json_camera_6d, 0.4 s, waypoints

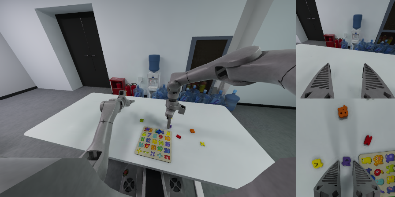R 171 218 747, 0 87 50, -35 47 -81, 49. L -197 24 877, 1 -5 100, 100 -1 -1, 119. Base. Camera 581, -1 -87 -50
{"right": {"position": [0.171, 0.218, 0.747], "rotation": [0.938, 0.169, -0.301, -0.346, 0.469, -0.813], "gripper": 0.049}, "left": {"position": [-0.197, 0.024, 0.877], "rotation": [-0.011, -0.999, -0.048, 1.000, -0.010, -0.007], "gripper": 0.119}, "base": [0.000, 0.000, 0.000]}

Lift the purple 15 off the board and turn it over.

{"right": {"position": [0.171, 0.218, 0.747], "rotation": [0.939, 0.169, -0.301, -0.345, 0.468, -0.813], "gripper": 0.033}, "left": {"position": [-0.197, 0.024, 0.877], "rotation": [-0.011, -0.999, -0.048, 1.000, -0.010, -0.007], "gripper": 0.119}, "base": [0.000, 0.000, 0.000]}
